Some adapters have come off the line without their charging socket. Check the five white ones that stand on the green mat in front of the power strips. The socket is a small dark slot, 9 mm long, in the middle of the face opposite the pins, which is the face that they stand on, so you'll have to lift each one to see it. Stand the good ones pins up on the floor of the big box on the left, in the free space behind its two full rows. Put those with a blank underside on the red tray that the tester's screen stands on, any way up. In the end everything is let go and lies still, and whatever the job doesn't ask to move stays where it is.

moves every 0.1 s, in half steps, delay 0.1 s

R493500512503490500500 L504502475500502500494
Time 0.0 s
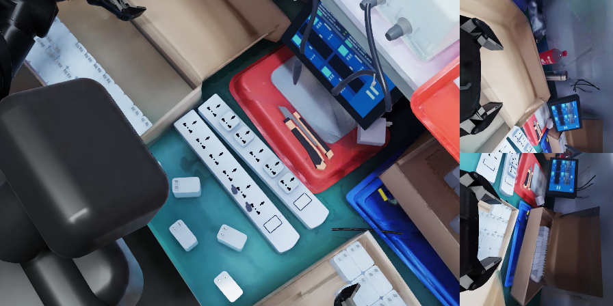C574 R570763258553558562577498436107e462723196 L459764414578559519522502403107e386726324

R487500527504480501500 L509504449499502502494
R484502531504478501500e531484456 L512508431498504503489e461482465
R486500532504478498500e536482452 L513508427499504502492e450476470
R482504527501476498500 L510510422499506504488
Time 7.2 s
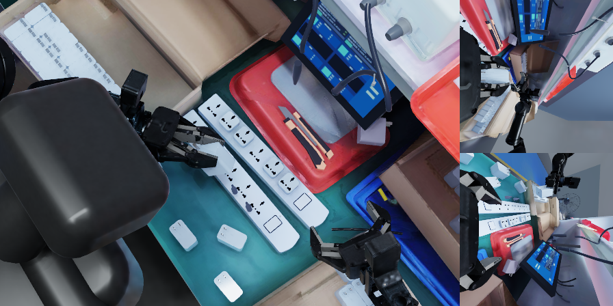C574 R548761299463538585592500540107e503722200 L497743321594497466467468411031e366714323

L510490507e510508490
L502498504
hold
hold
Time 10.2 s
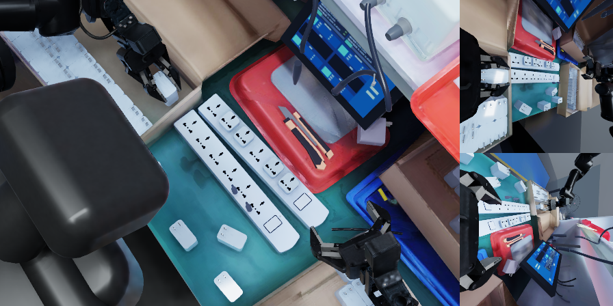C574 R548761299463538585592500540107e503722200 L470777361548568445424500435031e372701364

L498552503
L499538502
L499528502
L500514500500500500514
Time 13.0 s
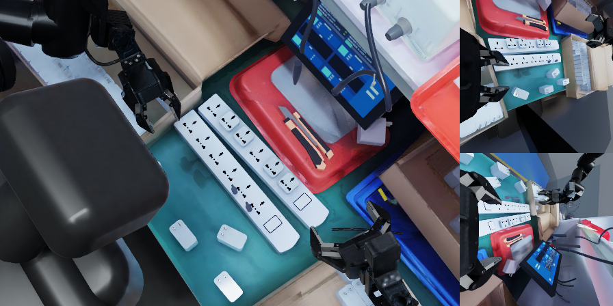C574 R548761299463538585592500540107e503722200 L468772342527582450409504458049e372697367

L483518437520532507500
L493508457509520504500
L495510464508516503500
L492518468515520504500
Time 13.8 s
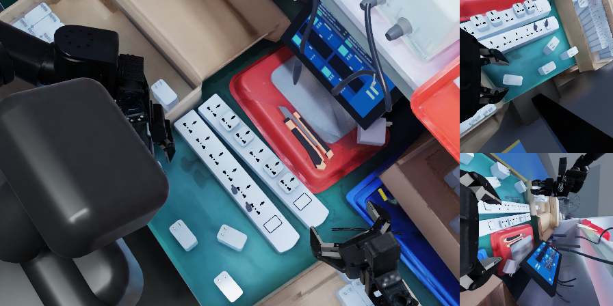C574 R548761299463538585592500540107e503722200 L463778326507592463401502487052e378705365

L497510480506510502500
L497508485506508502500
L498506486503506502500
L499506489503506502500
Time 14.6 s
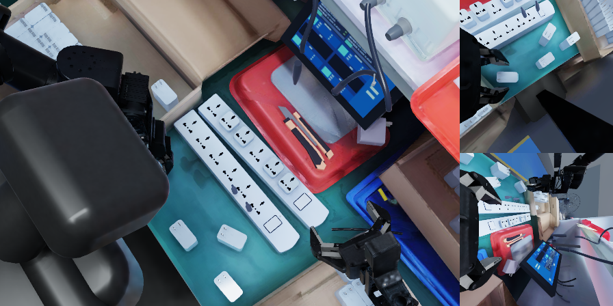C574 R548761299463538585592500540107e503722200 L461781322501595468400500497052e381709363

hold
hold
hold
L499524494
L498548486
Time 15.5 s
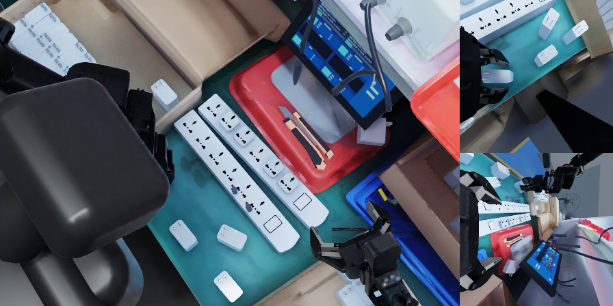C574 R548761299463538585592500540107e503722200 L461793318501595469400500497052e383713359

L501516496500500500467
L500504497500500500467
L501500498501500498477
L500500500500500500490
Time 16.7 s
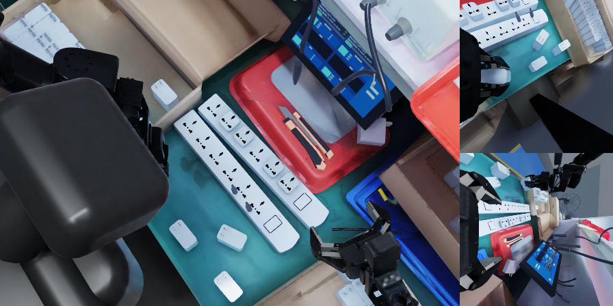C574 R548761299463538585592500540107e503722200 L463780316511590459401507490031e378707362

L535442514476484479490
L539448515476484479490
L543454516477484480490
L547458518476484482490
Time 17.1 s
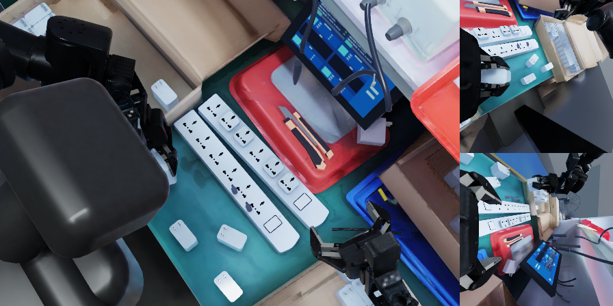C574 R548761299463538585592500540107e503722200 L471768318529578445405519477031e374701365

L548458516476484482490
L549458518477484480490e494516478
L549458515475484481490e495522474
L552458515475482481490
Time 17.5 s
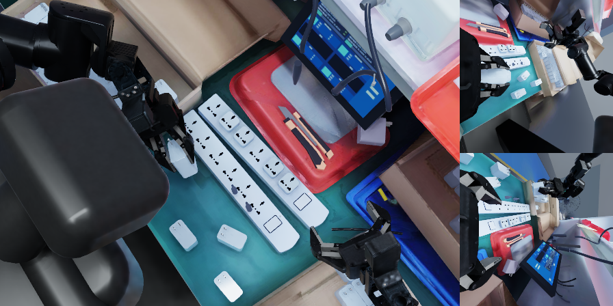C574 R548761299463538585592500540107e503722200 L481758320545562436411526462031e373702363

L551458516475482481490
L550456513475484481490
L552456515476484479490
L553454516476484479490
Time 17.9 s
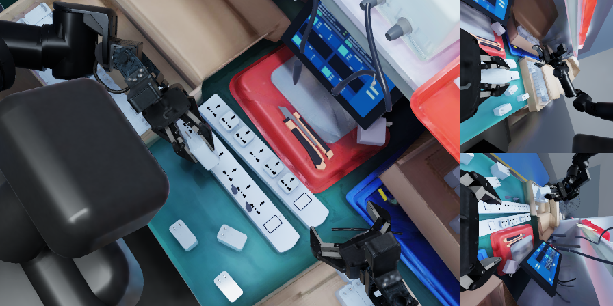C574 R548761299463538585592500540107e503722200 L491749322561541432420529447031e374707358

L531474512486490489490
L512492507498496496490
L503496502
hold
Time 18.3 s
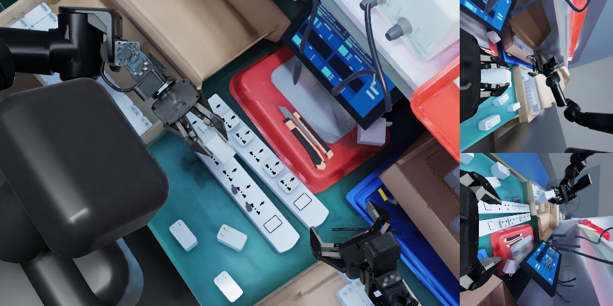C574 R548761299463538585592500540107e503722200 L496745324567531433426530440031e376711356

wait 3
L510512520506500509490
L518526539512498517490
L524530551517498521490
L523534553519500525490
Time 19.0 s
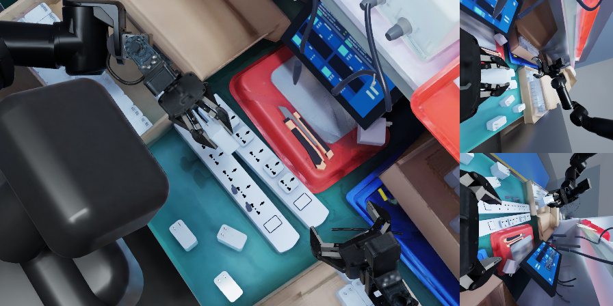C574 R548761299463538585592500540107e503722200 L498749329565541436424527441031e378711358

L526532555519500525490
L527530553519498522490
L527530553519498522490
L527532553519500525490
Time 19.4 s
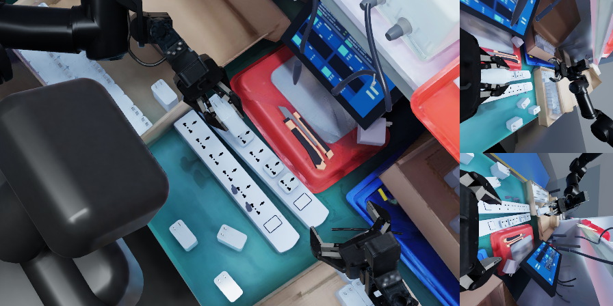C574 R548761299463538585592500540107e503722200 L503756340556560443421520443031e387711364

L530530553517500523490
L530530553519498522490
L528532552517498523490
L527530551517500523490
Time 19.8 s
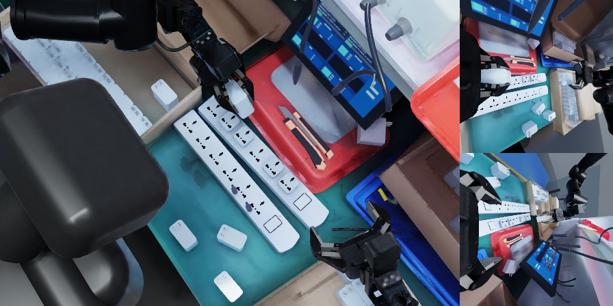C574 R548761299463538585592500540107e503722200 L507764352544576453418513444031e398712368

L528532552517500523490
L528532552519498525490
L528534552519498525490
L528534552517498523490
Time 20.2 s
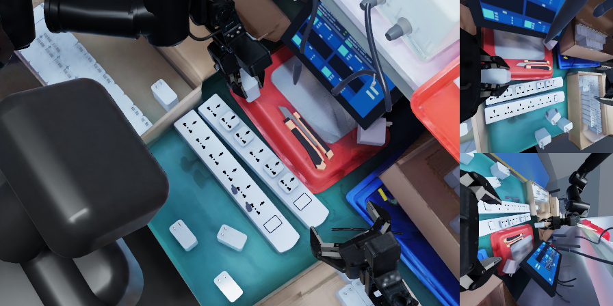C574 R548761299463538585592500540107e503722200 L512771362530589464417505444031e412712371

L524542548515498519490
L522546544512500517490
L512548527507500510490
L507546513
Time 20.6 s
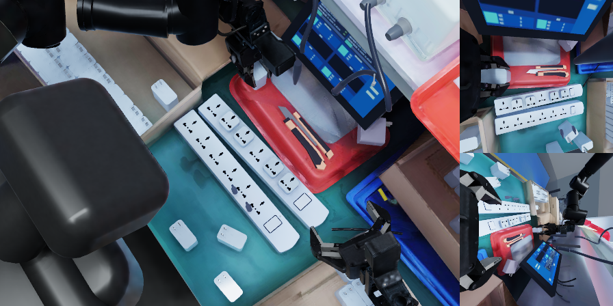C574 R548761299463538585592500540107e503722200 L516780372518595474417500444031e424711371

L500540503
L497530500
L498516499499500502514
L497506498499502502512
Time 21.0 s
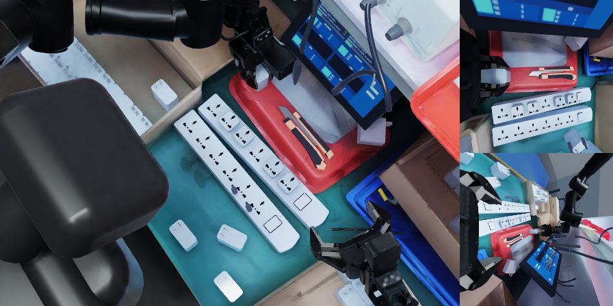C574 R548761299463538585592500540107e503722200 L517786373518595475418501443031e427712370

L497502498500502500510
hold
hold
L497504500
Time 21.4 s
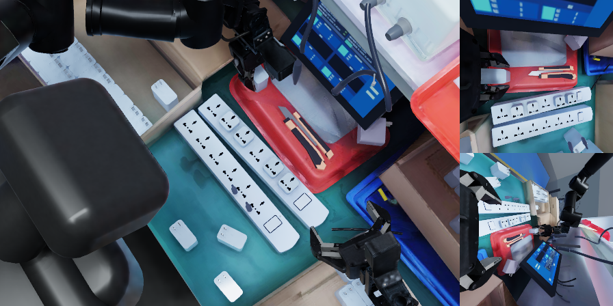C574 R548761299463538585592500540107e503722200 L517787373518595474417500444042e427712370

L497504500
L498476499
L498448499
L492438494
L484440491e472498507
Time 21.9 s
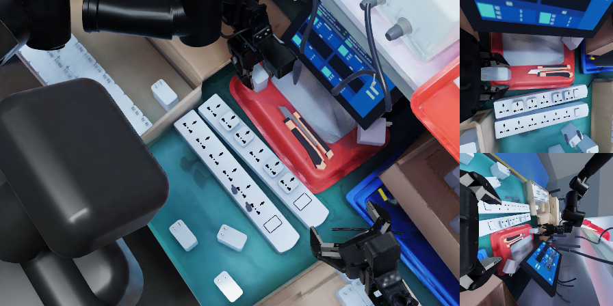C574 R548761299463538585592500540107e503722200 L516781372517595474417499444042e425711371

L473454482e466504502
L468468476
L478484486
L492496497
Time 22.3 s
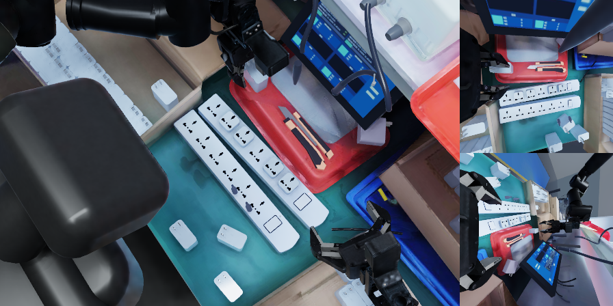C574 R548761299463538585592500540107e503722200 L511773368517595474417500444042e419711372

hold
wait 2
L489500479497498498500
L478500456495496496500
L472502438492498497500
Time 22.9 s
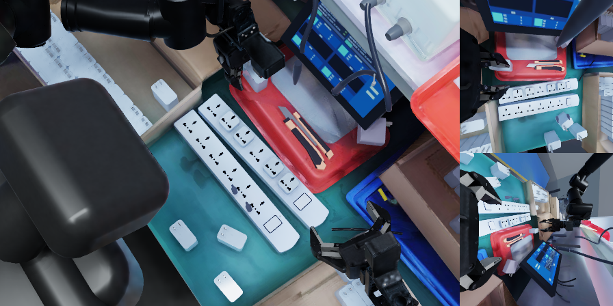C574 R548761299463538585592500540107e503722200 L509772366519595474418501443042e416712372

L470502434491498496500
L469502436492498494505
L467502434492498494505
L467502434491498496505
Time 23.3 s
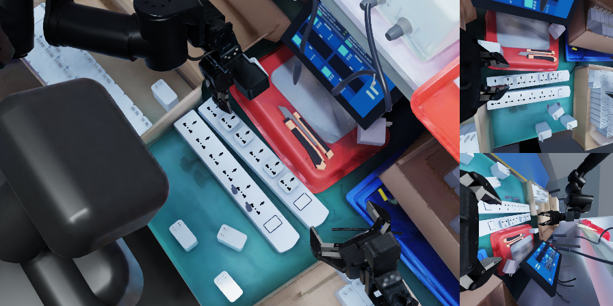C574 R548761299463538585592500540107e503722200 L504772353523592469419501442044e409714368

L467502434491498496500
L467502434492496494500
L467502432491496496500
L467502432491498496500
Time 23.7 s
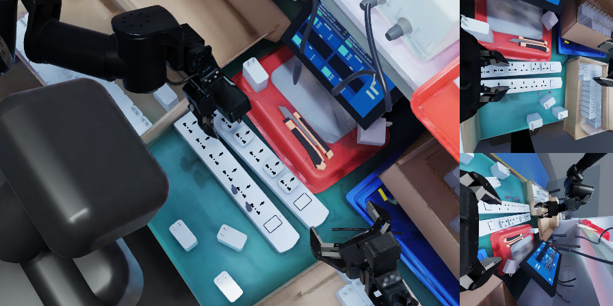C574 R548761299463538585592500540107e503722200 L498772340528589465420501440047e401717363

L468500433492498494500
L468502433492498494505
L468502433491498496505
L468502433491496496500
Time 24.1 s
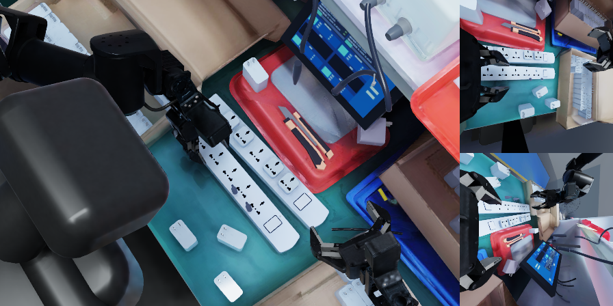C574 R548761299463538585592500540107e503722200 L492773327532586461421501438050e393718357

L468502433491496496500e460508457
L465504430491498496500
L467506432491498496500
L467510432491498496500
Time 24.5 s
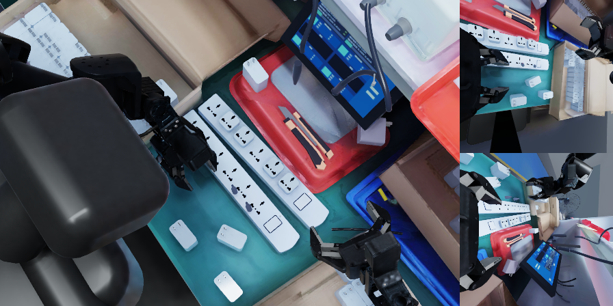C574 R548761299463538585592500540107e503722200 L486773315537583457423501436051e386719350

L468514430491498496500
L478510456494500498500
L481514463494500498500
L484516465495498496500
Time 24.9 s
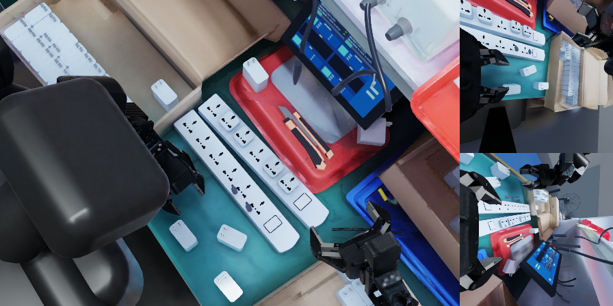C574 R548761299463538585592500540107e503722200 L481775304540579454424501436051e380719344

L478520460494498501500
L487512475
L490510480497500498500
L492510481
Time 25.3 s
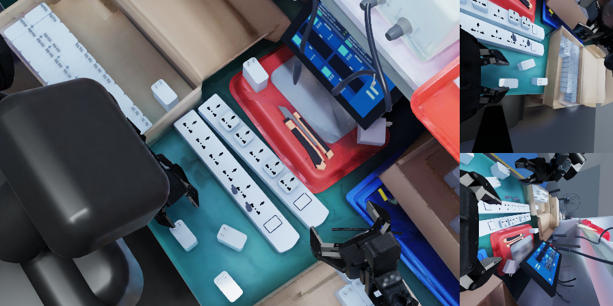C574 R548761299463538585592500540107e503722200 L478778299541578452424500435051e376718341

L489512481497498500500
L493508482
L495506484496500499500
L495506486
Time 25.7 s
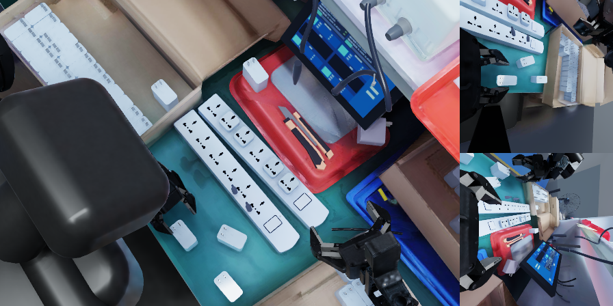C574 R548761299463538585592500540107e503722200 L477780295542576452425500434051e375718339

L494508491
L494506491
L496504489498500499500
L497502490
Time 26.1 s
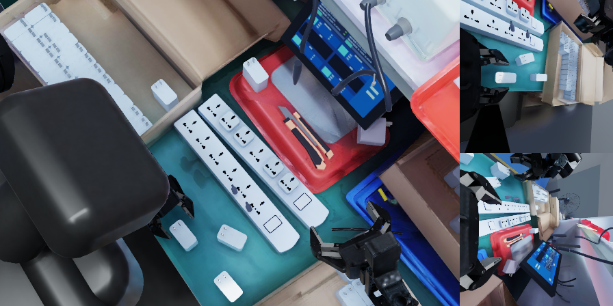C574 R548761299463538585592500540107e503722200 L476781294543576451425500434051e374717339

L499502494
hold
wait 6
L502524494500504500500
L507546488500506500500
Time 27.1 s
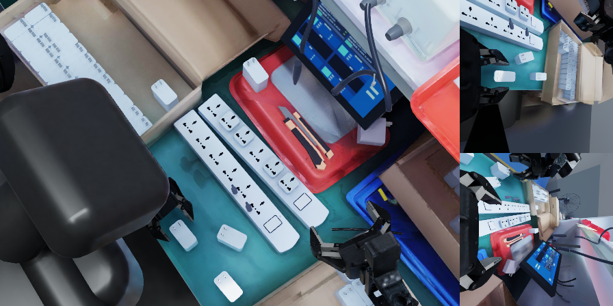C574 R548761299463538585592500540107e503722200 L476782293543575450424500435051e374718338

L510556490
L512552491500502500500
L508542493
L506532495
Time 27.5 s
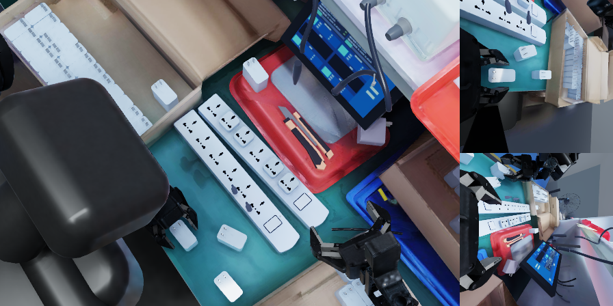C574 R548761299463538585592500540107e503722200 L477792290541575449423499437051e378720337

L505516496500502500467
L503506500500502500467
L502500501501500498477
L499500502500500500489
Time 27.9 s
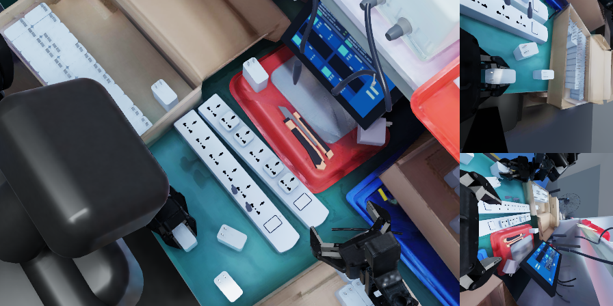C574 R548761299463538585592500540107e503722200 L478795290541575449422500437031e379721336

L499500502500500500489
L500500500500500500489
L499466502
L499430502
L508414503490498487490
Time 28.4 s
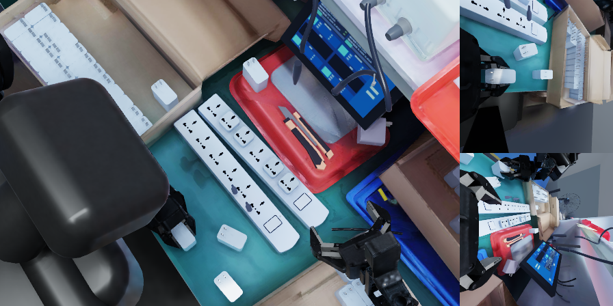C574 R548761299463538585592500540107e503722200 L478791290541576449422499437031e378720337

L511418506478494476490
L512434524479492474490
L516440532481492475490
L522446537480494477490
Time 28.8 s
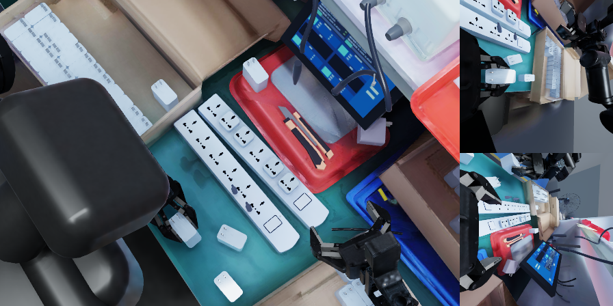C574 R548761299463538585592500540107e503722200 L480776290552562441424502435031e372716339

L524452541481494478490
L529460547483492477490e495498496
L530460546481492478490e500504493
L530464546480492480490
